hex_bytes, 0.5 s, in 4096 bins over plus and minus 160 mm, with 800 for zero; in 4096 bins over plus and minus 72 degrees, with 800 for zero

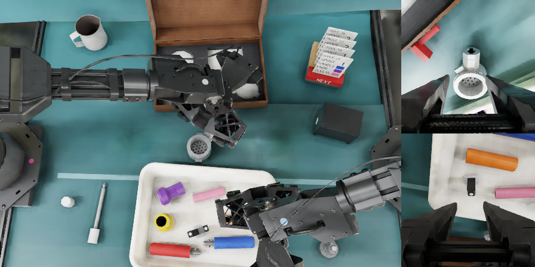R 85 713 84, -4 96 26, -98 1 -18, 34. L -3 722 236, -3 100 0, 80 3 -59, 45. Camera 792, -2 95 30, 100 2 0

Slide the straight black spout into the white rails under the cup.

80880E7FE7F480B7F985D8008097FC7F28078085F6
